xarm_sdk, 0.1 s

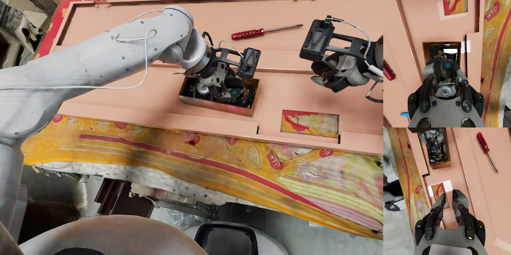R 463 -285 183, 23 62 -75, 94 -35 0, 15. L 476 -90 99, -9 -41 -91, -98 22 -1, 24. Camera 148 -198 732, 32 31 -90, 11 -95 -29
right.set_servo_cartesian([462.7, -285.1, 182.7, 179.8, -41.7, 69.8])
right.set_gripper_position(107)
left.set_servo_cartesian([475.8, -90.2, 99.4, -179.5, -25.0, -102.8])
left.set_gripper_position(169)

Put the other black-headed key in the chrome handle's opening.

right.set_servo_cartesian([462.6, -285.0, 182.7, 179.9, -41.6, 69.8])
right.set_gripper_position(111)
left.set_servo_cartesian([474.2, -85.8, 85.5, -180.2, -25.9, -102.4])
left.set_gripper_position(121)
